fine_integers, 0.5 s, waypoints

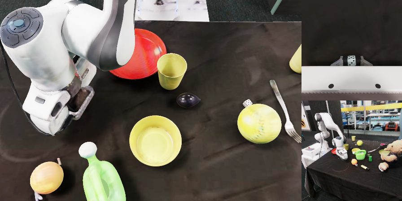R 489 -229 12, 0 0 -100, -92 38 0, 16. Camera 738 -35 533, -45 0 -89, 0 100 0
48939,-22863,1237,17460,-26103,37,1619

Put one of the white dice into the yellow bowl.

49908,-20868,8530,16234,-26880,24,128
